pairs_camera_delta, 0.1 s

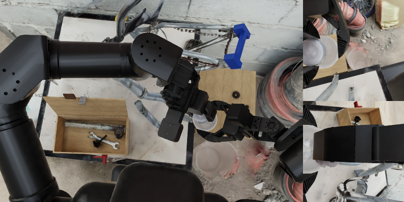R 161 59 813, -72 -8 69, 33 -91 24, 76. L 152 41 759, 40 36 84, -83 -25 50, 51. Camera 1051, 0 -22 -98

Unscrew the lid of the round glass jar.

R: grip=-41 | L: position x=+0 y=+0 z=+0 rotation rx=-3.0 ry=-2.2 rz=-6.2 grip=-41
